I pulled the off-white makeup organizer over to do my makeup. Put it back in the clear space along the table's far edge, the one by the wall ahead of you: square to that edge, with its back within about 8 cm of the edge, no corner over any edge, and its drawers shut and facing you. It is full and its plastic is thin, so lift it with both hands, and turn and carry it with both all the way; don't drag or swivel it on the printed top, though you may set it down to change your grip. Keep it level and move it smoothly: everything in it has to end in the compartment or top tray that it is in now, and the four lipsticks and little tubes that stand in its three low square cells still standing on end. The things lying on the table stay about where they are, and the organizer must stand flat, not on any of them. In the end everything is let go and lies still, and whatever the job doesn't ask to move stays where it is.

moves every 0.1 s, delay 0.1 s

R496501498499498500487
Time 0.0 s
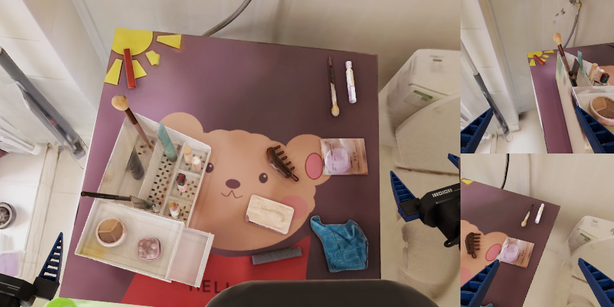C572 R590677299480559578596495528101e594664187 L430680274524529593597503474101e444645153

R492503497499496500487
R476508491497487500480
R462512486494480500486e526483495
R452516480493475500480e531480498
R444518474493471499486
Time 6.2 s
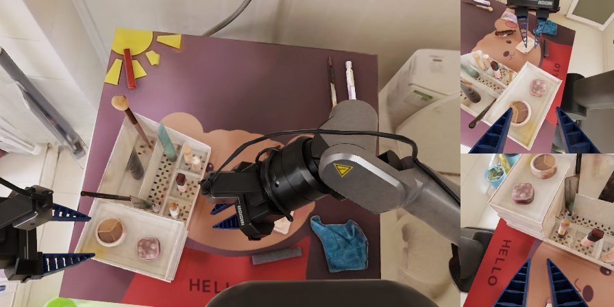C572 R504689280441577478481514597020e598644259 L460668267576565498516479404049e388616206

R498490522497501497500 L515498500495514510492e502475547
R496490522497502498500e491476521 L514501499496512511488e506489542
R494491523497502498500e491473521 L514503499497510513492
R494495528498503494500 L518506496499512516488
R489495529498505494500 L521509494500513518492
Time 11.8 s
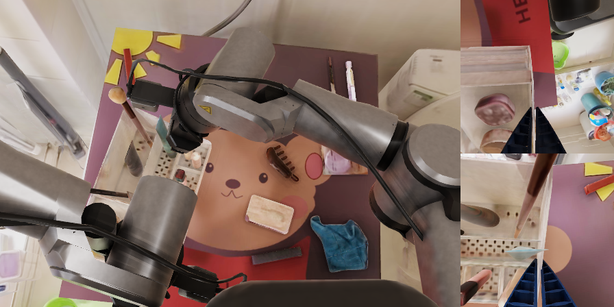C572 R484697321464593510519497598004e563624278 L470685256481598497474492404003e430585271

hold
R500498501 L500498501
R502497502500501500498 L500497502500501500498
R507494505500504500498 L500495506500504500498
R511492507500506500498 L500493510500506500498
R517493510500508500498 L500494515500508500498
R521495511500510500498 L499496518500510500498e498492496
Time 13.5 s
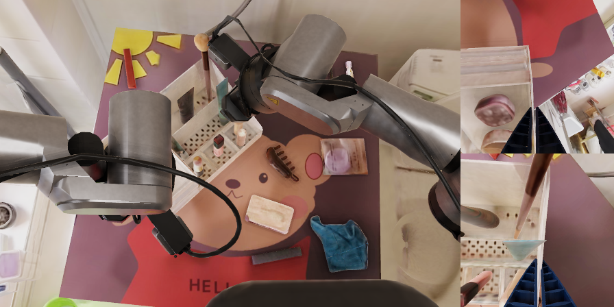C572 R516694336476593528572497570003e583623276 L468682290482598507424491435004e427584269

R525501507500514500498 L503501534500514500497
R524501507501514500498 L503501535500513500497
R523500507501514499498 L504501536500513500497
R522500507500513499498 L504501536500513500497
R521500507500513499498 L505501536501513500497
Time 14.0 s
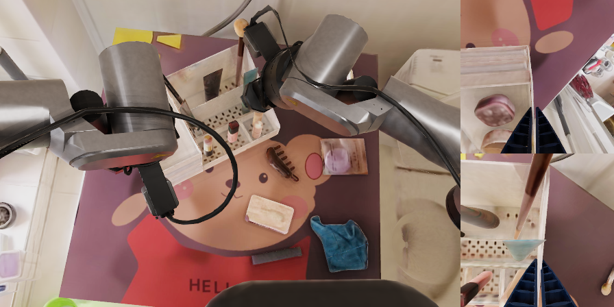C572 R528694340484593534588497548003e587622275 L469682308485598511410491458004e429587271

R521501506500514500498 L506500537501514500497
R520501506500514500498 L507500539501514500497
R520501506500514499498 L508500539500513499497
R518501506500514499498 L509501539500513499497
R518500506501514499498 L509500539501513500497
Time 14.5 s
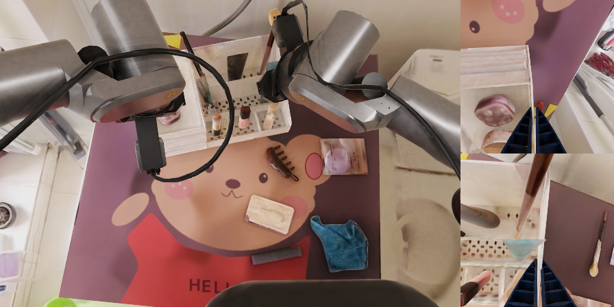C572 R537694343493593536597498524003e588622274 L473682328489598515402491484004e436592275

R516500506501513499498 L509500537501512500497
R514500505500512500498 L509500535501511500497
R511502505500511500498 L508501530501510500497
R509503504500509499498 L507503526501508500497
R507506503500507499498 L505506519500506500497
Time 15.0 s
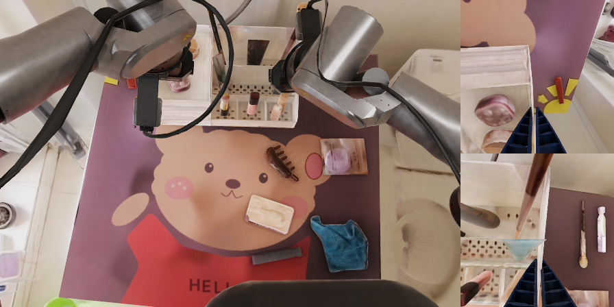C572 R543694345501593537600498502003e588623275 L477683344493598517400492505004e445598278

R506508502500505499498 L504508515500504500497
R504513501 L502512509
R503516501 L501514505
R501517499 L500514503
R501516499 L499514502
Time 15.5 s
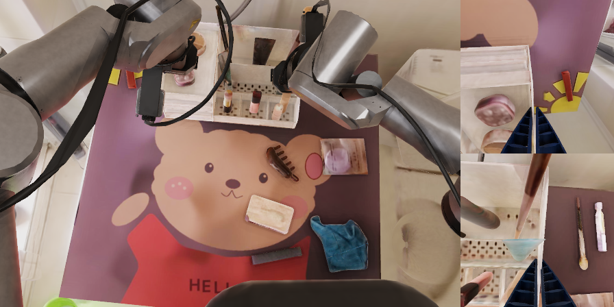C572 R544700346503593538600497498003e586625275 L478689348494598517401492508004e451604279

R501513499 L499511502
R501511499 L499508503
R501507499 L499505503
R501506499 L499504502
R501505498e499508498 L499503502
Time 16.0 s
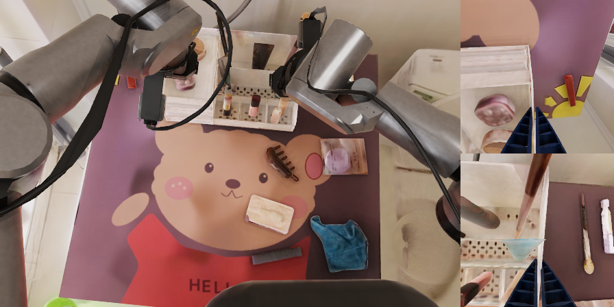C572 R544703346503593538600497498003e585627274 L478692348494598517401492508004e451606280

R501504498e499507498 L499502501
R501503497 L499502501
R501503498 L499502501
R501503498 L499502501
R501502498 L499502501
R501502498 L499502501
R501503498 L499502501
R501503498 L499502501
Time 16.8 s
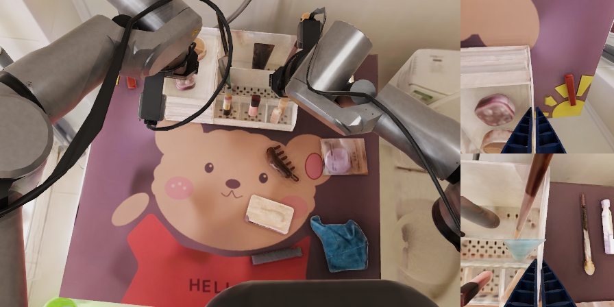C572 R544704346503592538600497498003e585628274 L478692348494598518401492508004e451606280

R501503498
R501502498
R501502498
R501502498
R501502498499501500514 L499501500500501500514
R501502498499501500514 L499501500500501500514
R501501499500500500510 L499500499500500500509
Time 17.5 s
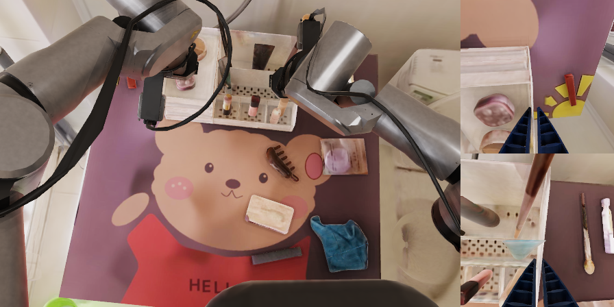C572 R545704346504593537600497497015e585628274 L478693348493598518401492509015e451607280

L500498500
R500502499
R501502499
R501502499
R500499498 L501495500
R500496497 L500492499
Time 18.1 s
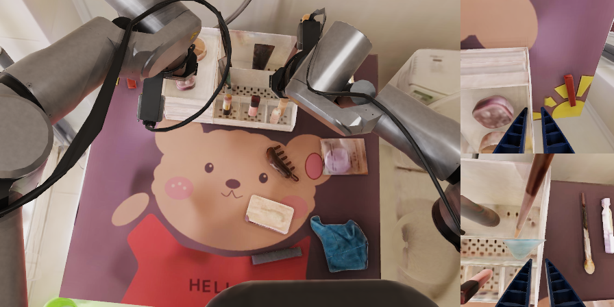C572 R544704346503593537600497498016e586628274 L478693348493598518401491509016e450605279

R500486493 L501483497
R500477491 L501475496
R501470486504496500500 L498467493504500498500
R503467481507493499500 L494464489507500496500
R507471478510490498500e535498482 L490466488510501494500
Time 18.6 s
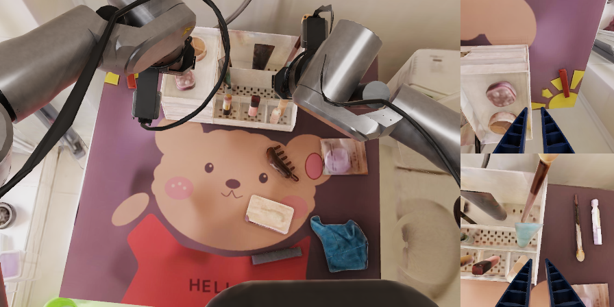C572 R545691340502591542600497502016e594624271 L476680345496597523400494508016e442597277

R509475478512487498500e537501477 L489471487512501493500
R508486480509490499500 L490481489509501495500
R506492487507493499500 L493488492506501497500
R503498493503496500500 L497495496503501498500
R502502496 L499498498
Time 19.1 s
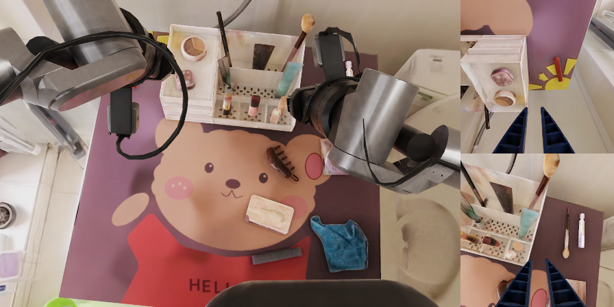C572 R548683333496583556598493518016e606623264 L472671341504593537400501508016e426588270

R501502498
hold
hold
hold
hold
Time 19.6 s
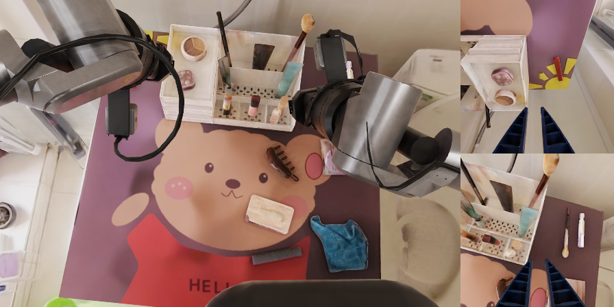C572 R548683333496583556598493518016e607623263 L472671341504593537400501509016e425588269

hold
hold
hold
hold
hold
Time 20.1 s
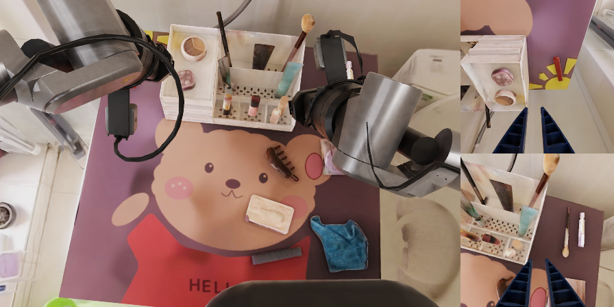C572 R548683333496583556598493518016e607623263 L472671340504593537400501509016e425588269

hold
hold
hold
hold
hold
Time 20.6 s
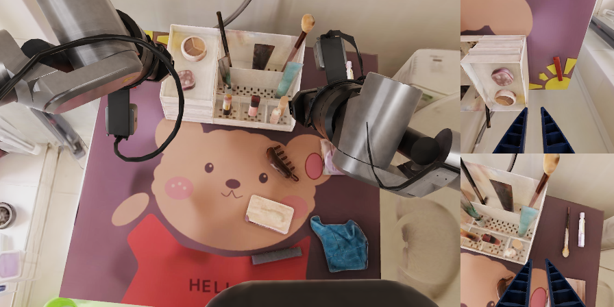C572 R548683333496583556598493518016e607623263 L472671340504593537400501509016e425588269

done
